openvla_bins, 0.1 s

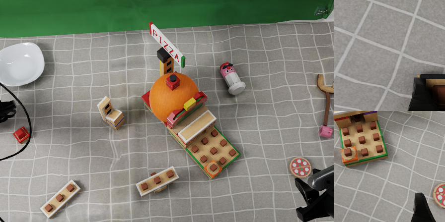R 279 136 766, -29 -31 91, 91 -39 16, 36. L -436 6 974, -21 -9 97, 90 -41 16, 30. Camera 929, 0 -38 -92

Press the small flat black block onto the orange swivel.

128 128 128 128 128 128 89 128 127 126 128 128 128 44
